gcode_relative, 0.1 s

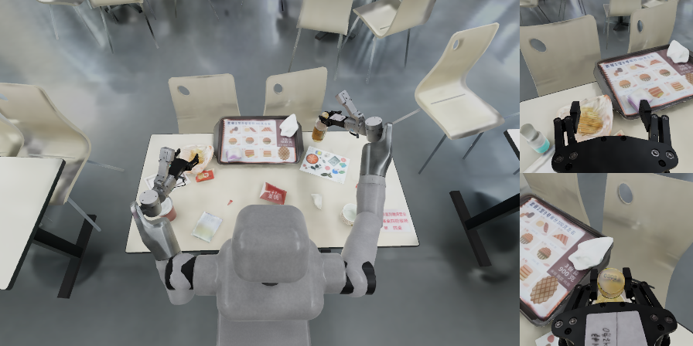R 695 -247 213, 66 57 -50, 65 -76 1, 29. L 462 316 243, 92 -28 -26, -28 -96 1, 70. Camera -111 24 1198, 46 1 -89, 2 -100 1

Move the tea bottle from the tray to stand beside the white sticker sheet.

T1 G91 G1 X1.8 Y-5.6 Z-2.6 A0.0 B0.0 C0.0 S0.0
